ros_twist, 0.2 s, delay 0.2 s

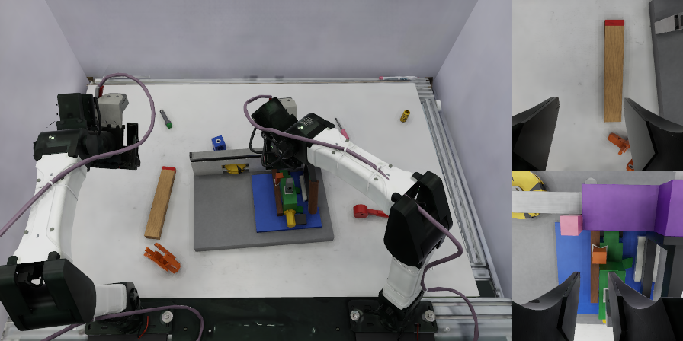R 339 -48 160, 54 7 -84, 10 -100 -3, 28. L 317 319 210, 59 -10 -80, -11 -99 4, 66. Camera -168 9 954, 52 0 -86, -1 -100 0

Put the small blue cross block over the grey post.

right_twist: {linear: {x: -0.012, y: 0.001, z: 0.040}, angular: {x: 0.00, y: 0.02, z: 0.01}}
right_gripper: {position: 0.028}
left_twist: {linear: {x: 0.092, y: -0.067, z: -0.012}, angular: {x: -0.04, y: 0.11, z: 0.22}}
left_gripper: {position: 0.066}
